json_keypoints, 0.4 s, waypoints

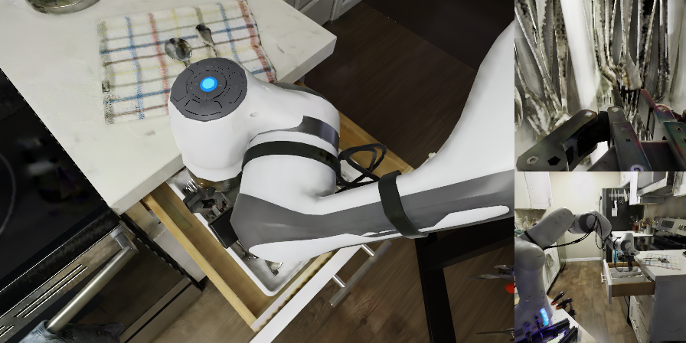R 757 -85 -138, 6 -8 -99, 78 63 0, 21. Camera 685 143 429, 2 -45 -89, -100 -5 0
{"arm": {"points": [750.2, -75.8, -18.8, 741.7, -98.2, -138.1, 773.3, -72.7, -138.3]}}

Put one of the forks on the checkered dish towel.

{"arm": {"points": [724.2, -95.4, 67.0, 723.6, -111.1, -52.4, 739.2, -98.5, -52.5]}}
